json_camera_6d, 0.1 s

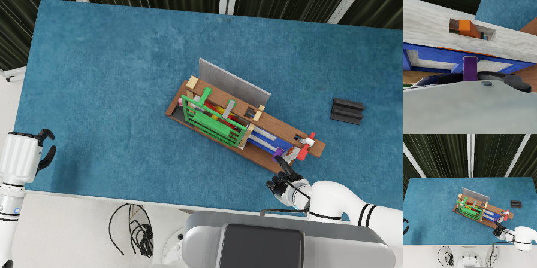R 200 63 988, -33 -83 44, 30 35 89, 16, tips -9 82 131, -8 122 137, -15 90 84, -33 89 79, -52 94 76. L -369 22 934, 38 -31 87, 8 -93 -37, 15, tips -8 73 133, -5 113 140, 6 84 87, 23 85 82, 42 91 79. Camera 1118, 0 -21 -98
{"right": {"position": [0.200, 0.063, 0.988], "rotation": [0.895, -0.426, -0.133, 0.300, 0.353, 0.886], "gripper": 0.016, "thumb": [-0.009, 0.082, 0.131], "index": [-0.008, 0.122, 0.137], "middle": [-0.015, 0.090, 0.084], "ring": [-0.033, 0.089, 0.079], "little": [-0.052, 0.094, 0.076]}, "left": {"position": [-0.369, 0.022, 0.934], "rotation": [-0.923, -0.204, 0.325, 0.076, -0.927, -0.368], "gripper": 0.015, "thumb": [-0.008, 0.073, 0.133], "index": [-0.005, 0.113, 0.140], "middle": [0.006, 0.084, 0.087], "ring": [0.023, 0.085, 0.082], "little": [0.042, 0.091, 0.079]}}

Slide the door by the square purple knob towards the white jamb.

{"right": {"position": [0.207, 0.065, 0.988], "rotation": [0.895, -0.424, -0.136, 0.303, 0.355, 0.885], "gripper": 0.000, "thumb": [-0.009, 0.082, 0.131], "index": [-0.008, 0.122, 0.137], "middle": [-0.015, 0.090, 0.084], "ring": [-0.033, 0.089, 0.079], "little": [-0.052, 0.094, 0.076]}, "left": {"position": [-0.368, 0.022, 0.934], "rotation": [-0.923, -0.205, 0.325, 0.076, -0.927, -0.368], "gripper": 0.021, "thumb": [-0.008, 0.074, 0.133], "index": [-0.005, 0.112, 0.139], "middle": [0.006, 0.084, 0.087], "ring": [0.023, 0.085, 0.082], "little": [0.042, 0.091, 0.079]}}
